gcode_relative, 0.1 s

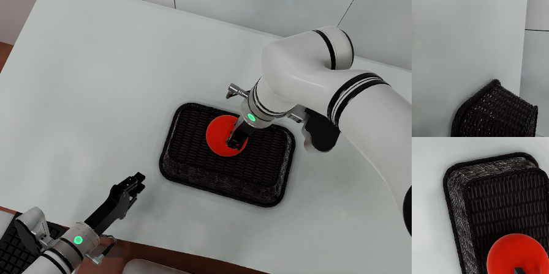R 380 13 207, 0 18 -98, -99 17 3, 29. L 252 175 110, 84 -31 -45, 47 0 88, 24. Camera 154 4 914, 27 8 -96, 28 -96 0

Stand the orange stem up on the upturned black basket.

T1 G91 G1 X-0.3 Y-2.2 Z11.3 A0.0 B0.0 C0.0 S29.6
T2 G91 G1 X0.0 Y0.0 Z0.0 A0.0 B0.0 C0.0 S22.9
